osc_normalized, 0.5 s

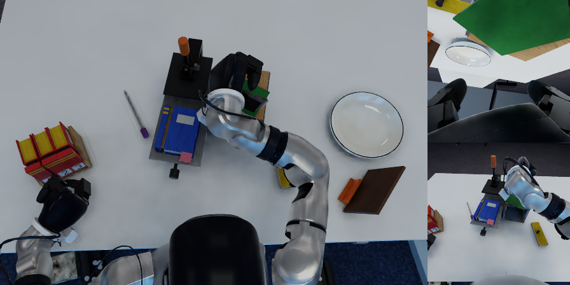R 374 -91 201, 24 -70 -67, 92 38 -7, 75, tips -17 39 130, -20 126 128, -49 43 59. L 214 338 54, 81 39 -45, 44 -90 1, 0, tips 3 79 121, 5 85 127, 46 40 57. Camera 1 0 849, 36 -1 -93, -2 -100 0

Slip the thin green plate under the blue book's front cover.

[-0.102, 0.047, 0.047, -0.390, 0.045, 0.386, -0.27, 0.004, 0.028, 0.002, 0.006, -0.027, 0.002, 0.000, 0.000, 0.000, 0.000, 0.000, 0.000, 0.000, 0.000, 0.000, 1.00, 0.000, 0.000, 0.000, 0.000, 0.000, 0.000, 0.000, 0.000, 0.000]
